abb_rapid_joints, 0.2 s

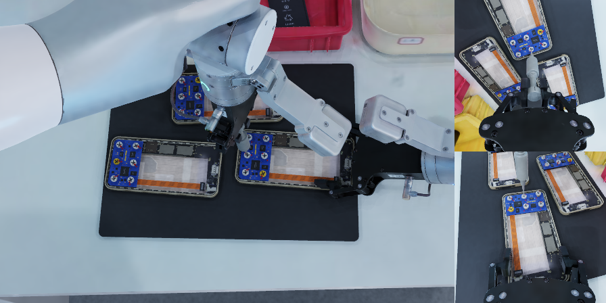R joints 30 43 -51 -85 27 9 47, 424 -63 24, 17 83 -54, 98 -20 1, 63. L joints -114 12 128 -84 -43 27 -59, 435 59 116, 1 0 -100, -91 42 0, 15. Camera 154 -1 861, 32 9 -94, 4 -100 -8
T_ROB_R: MoveAbsJ [30.4,43.2,-51.0,-85.3,27.0,9.2,46.6], vmax, fine, tool0;
T_ROB_R: g_MoveTo 62.7;
T_ROB_L: MoveAbsJ [-113.9,12.4,128.0,-84.3,-43.1,26.7,-58.5], vmax, fine, tool0;
T_ROB_L: g_MoveTo 14.7;

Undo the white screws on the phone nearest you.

T_ROB_R: MoveAbsJ [30.3,43.0,-51.3,-85.1,26.7,9.5,46.2], vmax, fine, tool0;
T_ROB_R: g_MoveTo 62.0;
T_ROB_L: MoveAbsJ [-111.8,13.2,125.4,-84.0,-51.0,41.4,-54.2], vmax, fine, tool0;
T_ROB_L: g_MoveTo 0.0;
